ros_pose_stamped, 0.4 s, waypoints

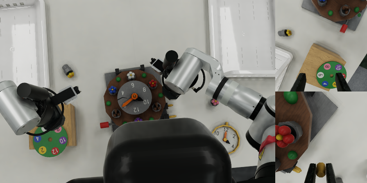R 345 -139 82, 0 1 -100, 70 -71 0, 16. L 271 255 202, 5 -16 -99, -88 -47 3, 49. Camera 134 10 1181, 18 -1 -98, -7 -100 0
right_pose: {position: {x: 0.3452, y: -0.1390, z: 0.0824}, orientation: {x: -0.926, y: -0.379, z: -0.003, w: 0.003}}
right_gripper: {position: 0.0160}
left_pose: {position: {x: 0.2713, y: 0.2550, z: 0.2022}, orientation: {x: 0.855, y: -0.512, z: 0.064, w: 0.055}}
left_gripper: {position: 0.0494}

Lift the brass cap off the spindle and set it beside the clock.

right_pose: {position: {x: 0.3502, y: -0.1791, z: 0.0222}, orientation: {x: -0.962, y: -0.272, z: -0.001, w: 0.000}}
right_gripper: {position: 0.0000}
left_pose: {position: {x: 0.2748, y: 0.2361, z: 0.2343}, orientation: {x: 0.736, y: -0.669, z: 0.077, w: 0.072}}
left_gripper: {position: 0.0495}
